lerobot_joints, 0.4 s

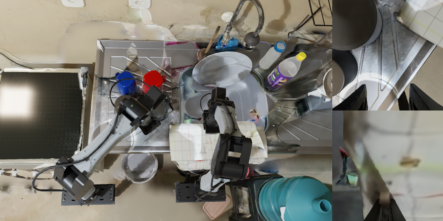R joints -9 101 59 -52 1 80, 274 -276 19, -6 0 -100, -100 -2 6, 9. L joints -42 97 93 -72 3 15, 259 -15 189, 14 -20 -97, -84 -54 -1, 43. Camera 0 -4 1148, 30 -7 -95, -2 -100 7
{"right_j1.pos": -9.0, "right_j2.pos": 100.9, "right_j3.pos": 59.1, "right_j4.pos": -51.9, "right_j5.pos": 0.8, "right_j6.pos": 80.0, "right_grip.pos": 9, "left_j1.pos": -41.8, "left_j2.pos": 96.9, "left_j3.pos": 92.9, "left_j4.pos": -72.4, "left_j5.pos": 3.2, "left_j6.pos": 15.4, "left_grip.pos": 43}

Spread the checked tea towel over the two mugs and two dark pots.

{"right_j1.pos": -6.4, "right_j2.pos": 96.9, "right_j3.pos": 56.5, "right_j4.pos": -50.1, "right_j5.pos": 1.5, "right_j6.pos": 83.9, "right_grip.pos": 0, "left_j1.pos": -43.1, "left_j2.pos": 99.0, "left_j3.pos": 95.7, "left_j4.pos": -72.4, "left_j5.pos": 4.1, "left_j6.pos": 17.4, "left_grip.pos": 43}
